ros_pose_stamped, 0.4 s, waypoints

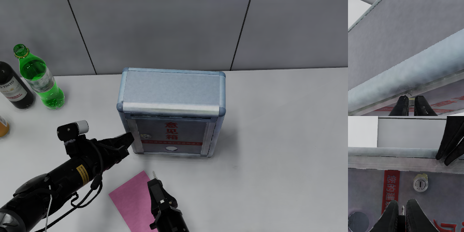R 322 39 135, 90 40 -16, 15 5 99, 4. L 418 98 176, 67 -60 -44, -17 -70 69, 4. Camera 150 -12 861, 42 1 -91, -1 -100 -1
right_pose: {position: {x: 0.3218, y: 0.0391, z: 0.1353}, orientation: {x: 0.418, y: 0.635, z: 0.547, w: 0.351}}
right_gripper: {position: 0.0040}
left_pose: {position: {x: 0.4183, y: 0.0984, z: 0.1758}, orientation: {x: 0.847, y: 0.061, z: 0.367, w: 0.379}}
left_gripper: {position: 0.0041}

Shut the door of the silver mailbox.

right_pose: {position: {x: 0.3115, y: 0.0107, z: 0.0911}, orientation: {x: 0.395, y: 0.751, z: 0.462, w: 0.257}}
right_gripper: {position: 0.0000}
left_pose: {position: {x: 0.3848, y: 0.1563, z: 0.1945}, orientation: {x: 0.846, y: -0.009, z: 0.400, w: 0.352}}
left_gripper: {position: 0.0046}
